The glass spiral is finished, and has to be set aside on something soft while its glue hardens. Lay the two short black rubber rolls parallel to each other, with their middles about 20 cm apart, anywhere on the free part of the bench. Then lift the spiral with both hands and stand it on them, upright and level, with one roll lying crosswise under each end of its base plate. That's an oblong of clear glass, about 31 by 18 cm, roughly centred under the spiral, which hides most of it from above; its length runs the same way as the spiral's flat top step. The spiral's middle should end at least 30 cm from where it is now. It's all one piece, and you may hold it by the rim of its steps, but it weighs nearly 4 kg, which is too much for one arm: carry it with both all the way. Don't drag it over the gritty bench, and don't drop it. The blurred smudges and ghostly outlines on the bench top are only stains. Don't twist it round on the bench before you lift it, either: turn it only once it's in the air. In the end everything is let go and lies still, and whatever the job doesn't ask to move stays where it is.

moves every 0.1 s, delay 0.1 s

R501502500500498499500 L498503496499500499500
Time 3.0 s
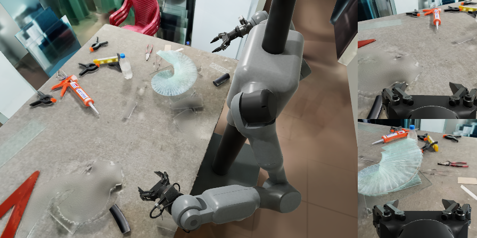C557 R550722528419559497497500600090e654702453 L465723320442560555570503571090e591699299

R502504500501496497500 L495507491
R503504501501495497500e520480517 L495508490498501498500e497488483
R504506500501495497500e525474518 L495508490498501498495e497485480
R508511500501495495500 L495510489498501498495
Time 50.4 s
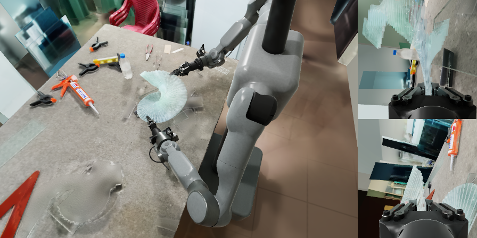C557 R486719464411503454492598521017e613653531 L457744413457526586523596483013e527680281

R490483482498500504490 L481480487503499504490
R490483482499501504490 L481480487503498504490
R491482487499500504490 L483479492504498504490
R492482486498500504490 L483480493504499504490
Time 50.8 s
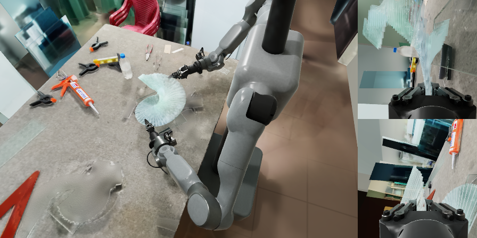C557 R484719458411503455492598521017e610656530 L455744408457526586523596483013e527677279

R491482484498500504490 L481480490504499504490
R490481481498500504490 L480479487504498504490
R490481481499500504490 L481479487504498504490
R490482481499500504490 L480479488504499504490
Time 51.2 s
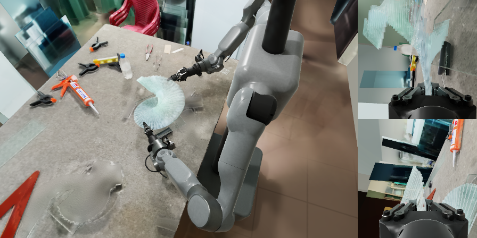C557 R483719454411503455493598521017e608658530 L453744403457526587523596483013e527675277

R491482482498499504490 L480479489503499504490
R492482484498499504490 L482479491503498504490
R492483485499500505490 L482480492504498505490
R493484485499500505490 L482482493504498504490
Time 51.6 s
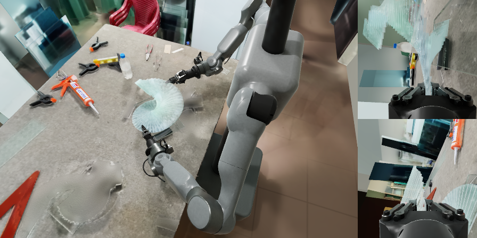C557 R481719449411503455493598521017e605661530 L451744399458526587523596482013e527672276

R493485486498499504490 L482483493504499504490
R493485487498499504490 L483482494504499504490
R493484488499500504490 L483482494503498504490
R494484489499500504490 L484481495503498504490
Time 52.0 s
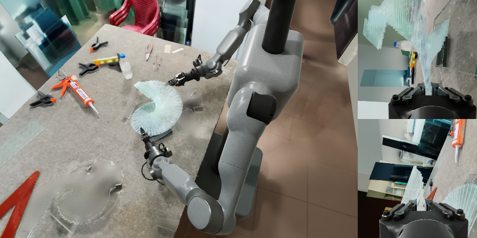C557 R480720446411502455492598520017e603663529 L450745395458526587523596483013e527671275

R494484489499499504490 L484481496504499504490
R494484489499499504490 L483482496504499504490e502502500
R494484490499500504490 L483481497504498504490
R494483492499500504490 L484481499504498504490
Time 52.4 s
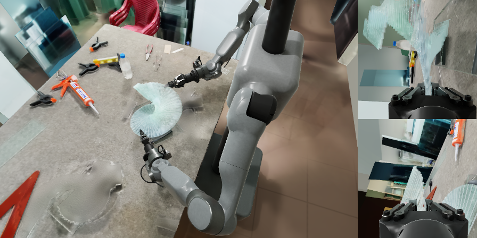C557 R479721444410503455492598521017e602664528 L449746393458526587523596483013e527671275

R495485493498499504490 L485483500504498504490
R496486493498499504490 L485483500504498504490
R496487493499499504490 L486484500503498504490
R496487493499500504490 L486485501503499504490
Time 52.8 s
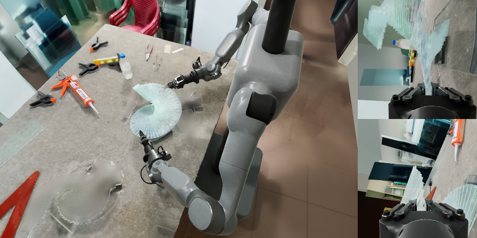C557 R479722443410503456493598521017e601666528 L449747392458526587523596483013e528672275

R496488494499500504490 L486486501504499504490
R496489494498499504490 L486486501504498504490
R496490494498499504490 L487487501503498504490
R496490494499499503490 L487488500503499503490
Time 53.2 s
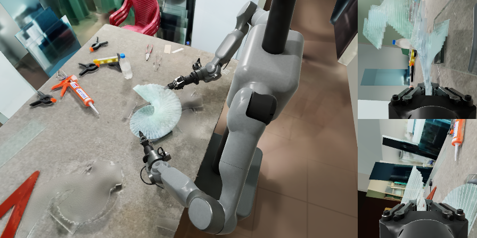C557 R479723442410502456492597521017e600667528 L448748392458525587522596483013e528673276

R496489494499500503490 L488487500503499503490
R495488496 L488485501503499503490
R495488497 L488484502503498503490
R495487497 L489484502503499503490
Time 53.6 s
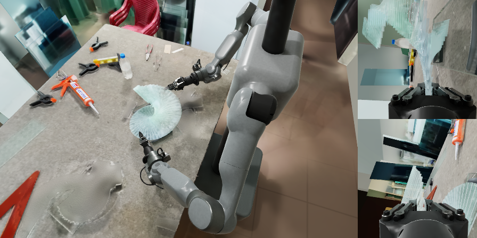C557 R479724441411501455491597520017e600667527 L448749392458525587522596483013e528673276

R495487497 L489484502503499503490
R495487498 L489484502503499503490
R496488498 L490485502503499503490
R497489498 L492487502503499502490
R498492497 L494490501
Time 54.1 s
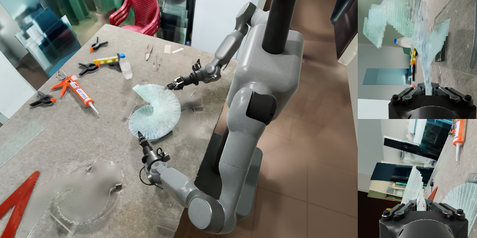C557 R478722442410500456490597520017e600668527 L447747392457524587521597484013e528673276

R500495498 L496493501
R500497498 L498496501
R500498498 L499497501
R501498498 L499498501
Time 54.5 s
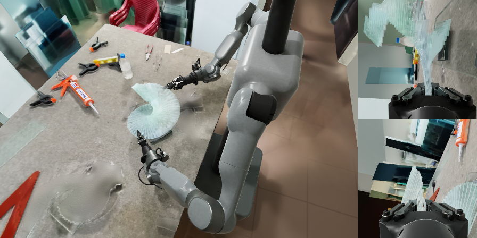C557 R477721441410499456489597520017e599668527 L446745392456522587520597486013e528673276

R501499499
hold
hold
hold
R496503501501497500490 L500504501501498501490
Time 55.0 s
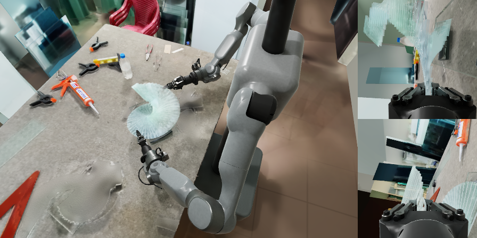C557 R477721441410499456489597520017e599668527 L445745392456522587520597486013e528674276

R492507504502495501490 L499508502502496502490
R492507506502497501490 L501509502501497501490
R492510506502498501490 L503512501501497500490
R490511506502497501490 L503514501501497501490
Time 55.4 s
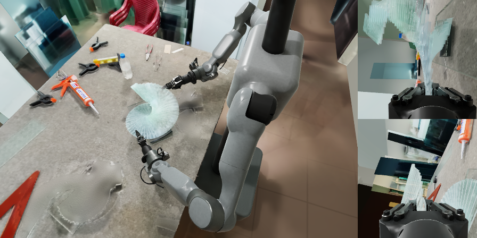C557 R476722442413498451486597520017e598668527 L443746393451519585518598489013e529677278

R492513505 L504515501
R496511503 L505513500
R498510503 L506512500
R499512503 L506513501
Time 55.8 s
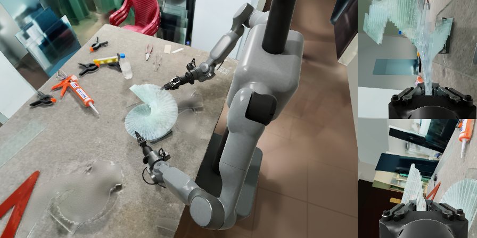C557 R474725442415498448485597521017e596669527 L443749393448517584517598491013e530680279

R499512503 L506514501
R499512503 L506514501
R499510503500501499514 L507511501499501499514
R499508504501501499505 L507509501499501499505
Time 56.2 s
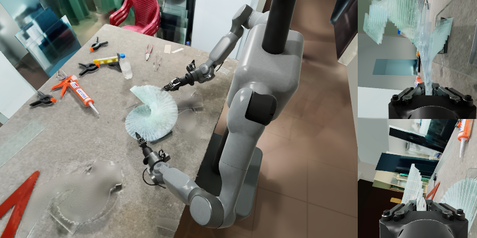C557 R474727442415497448484597521018e595670526 L442752393448516584517598492014e530682281

R499508504 L507509501
R499511505 L508511501498501498500
R499511505 L508511501498501498500
R499511504 L508511501498501498500
R500510504501501498536 L508511501498501498539
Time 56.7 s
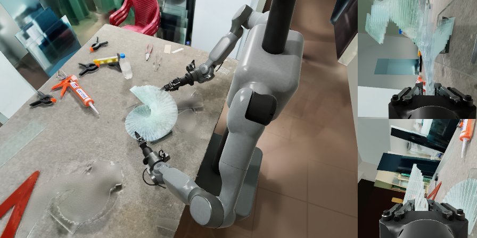C557 R473726442415496448483596521023e595671526 L442751393448515584516598493020e530682281

R501509503500501498536 L508511500498501498539
R502508503500501498526 L509514499497501497529
R503507501501500499509 L509518496496501497510
R502505501 L508514496497501498500
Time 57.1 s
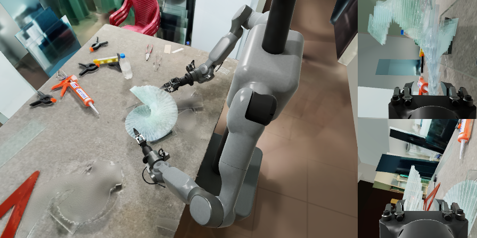C557 R473727443414497449484596521057e595671526 L442750394448514584516598493058e530682281

R501503501 L505510497
L502507497
L501503499
R505501504 L502501494
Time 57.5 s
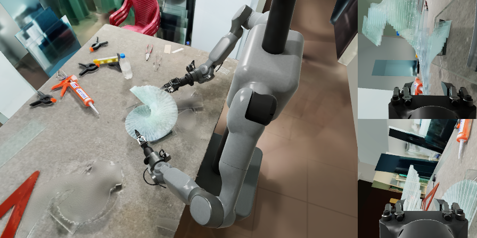C557 R473728443414498449484596522058e595671526 L444753393449517584517598491058e530682281

R509501508 L502500488
R512501511 L502498486
R510500509 L501498488
R509500509 L500498489
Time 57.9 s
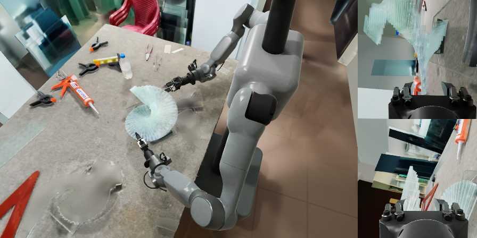C557 R476729446414498449484596522058e597669527 L445753389449517584518598490058e530679279

R510499508 L501497489
R510500508 L500498488
R509500507 L500498489
R508500507 L500498491
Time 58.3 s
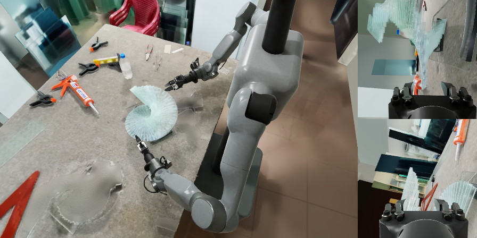C557 R480729449414498449484596522058e600667528 L445752384449517584518598491058e531677277

R507499506 L500498491
R506499505 L500499492
R506499505 L499499493
R506500504 L499499493
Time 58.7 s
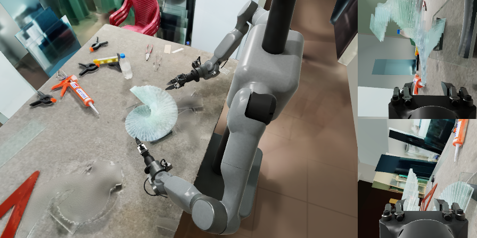C557 R482728451414498449484596522058e602666528 L446752381449517584518598491058e531675276

R505500503 L499498494
R504500503 L499499495
R504499503 L499498495
R504499504 L499499495
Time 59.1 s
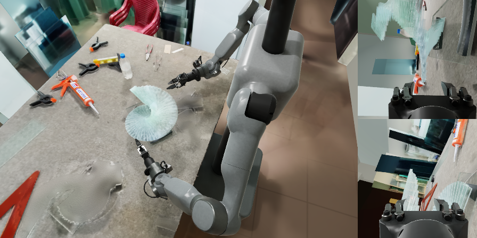C557 R484729453414498449485596522058e603665528 L446752379449517584518598491058e531673275

R504499504 L499499494e504500498
R504500503 L500499495
R505500503 L500499495
R505500503 L500499495
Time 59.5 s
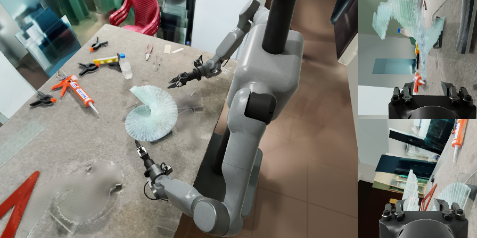C557 R485729454414498449484596522058e604664529 L446752377449517584518598491058e532673274

R504500504 L499498495
R504499503 L499499495
R504500503 L499499495
R503500502 L499499497
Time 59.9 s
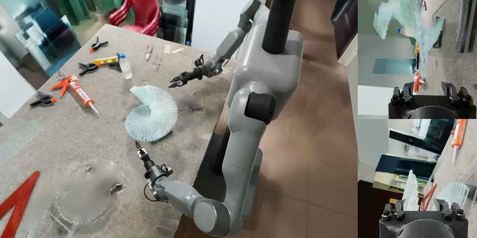C557 R486729455414498449484596522058e605663529 L446751375449517584518598491058e532672274

L498499498
L499499499
L499499499
L498499500
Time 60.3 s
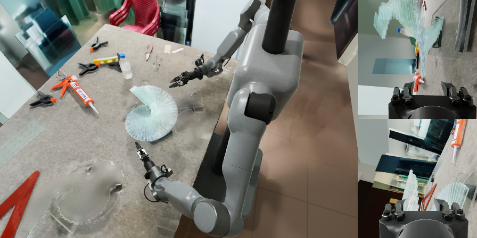C557 R487729456414498449484596522058e605663529 L447751375449517584518598491058e532672274

L498498500
hold
hold
hold
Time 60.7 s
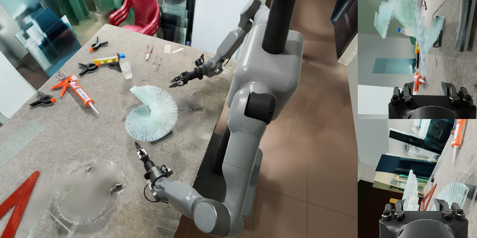C557 R487729456414498449484596522058e605663529 L446751374449517584518598491058e532671274

hold
hold
hold
hold
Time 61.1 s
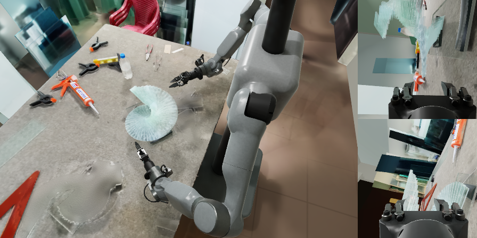C557 R487729456414498449484596522058e605663529 L446751374449517584518598491058e532671274

done
